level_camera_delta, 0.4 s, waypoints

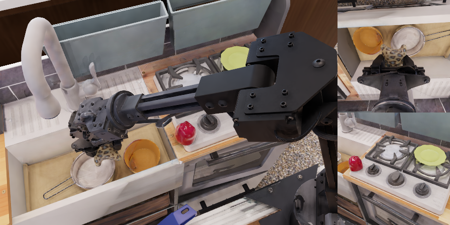R -127 495 252, -6 98 19, -95 0 -31, 40. Camera 501, 0 83 56, 100 0 0

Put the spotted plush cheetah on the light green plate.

R584428561499502500493
